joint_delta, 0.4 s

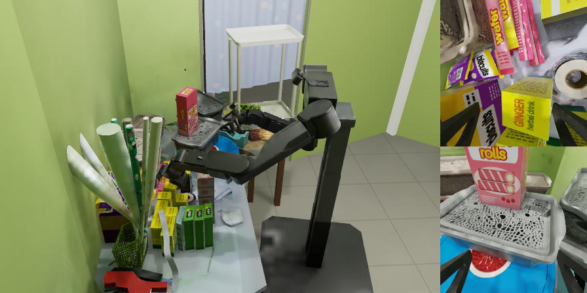R joints 3 5 -1 -113 -5 -1 42, 440 -231 205, 93 -1 -36, -1 -100 0, 100. L joints 61 -25 -55 45 -12 -60 -7, 626 219 141, 38 -29 -88, -91 3 -40, 86. Camera 197 1563 1295, 12 -82 -56, -99 -14 0

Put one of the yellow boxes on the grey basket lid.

R499502498499497501502499 L490516477459478527539502
